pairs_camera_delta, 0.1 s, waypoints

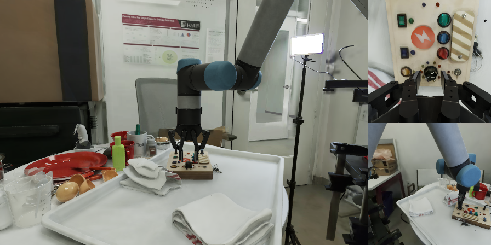R 15 109 702, 0 99 13, 100 1 -2, 34. Camera 296, 0 -99 -17

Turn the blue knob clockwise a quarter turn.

position x=+0 y=-10 z=-2 rotation rx=+0.1 ry=-0.1 rz=+0.2
